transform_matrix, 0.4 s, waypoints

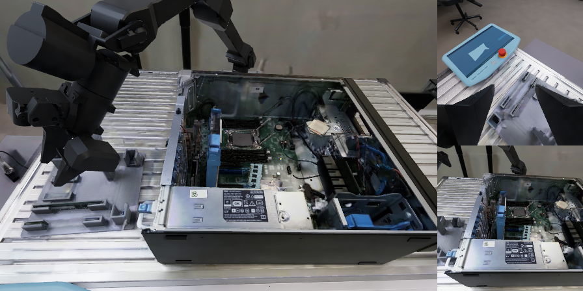R 636 14 172, 71 -11 -69, -20 -98 -4, 58. Camera 668 330 471, -57 -34 -75, -56 82 6
matrix: 0.672 -0.197 0.714 0.636 -0.165 -0.980 -0.115 0.014 0.722 -0.040 -0.691 0.172; gripper: 0.058

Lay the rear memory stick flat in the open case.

matrix: 0.432 -0.553 0.712 0.673 -0.493 -0.807 -0.326 -0.065 0.755 -0.210 -0.621 0.107; gripper: 0.060
